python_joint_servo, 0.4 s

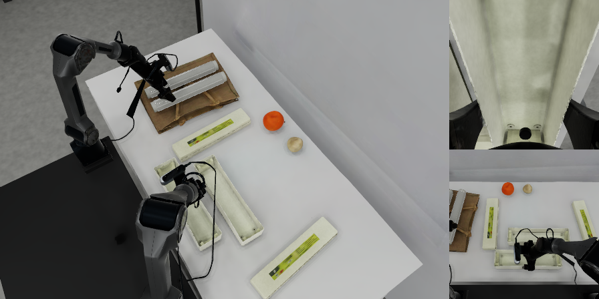R joints 41 115 -50 51 22 -90, 200 -1 64, -1 38 -92, -100 -2 0, 82. L joints 29 105 -54 -42 33 68, 350 407 129, 43 -20 -88, 11 98 -17, 99. Camera 85 -472 1157, 26 44 -86, 86 -52 0
right.servo_j([0.711, 2.000, -0.868, 0.883, 0.381, -1.577])
right.gripper.move(0.082)
left.servo_j([0.501, 1.832, -0.940, -0.731, 0.582, 1.192])
left.gripper.move(0.099)

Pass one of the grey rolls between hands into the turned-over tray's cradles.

right.servo_j([0.713, 2.018, -0.867, 0.916, 0.369, -1.612])
right.gripper.move(0.041)
left.servo_j([0.498, 1.917, -0.913, -0.862, 0.490, 1.336])
left.gripper.move(0.058)
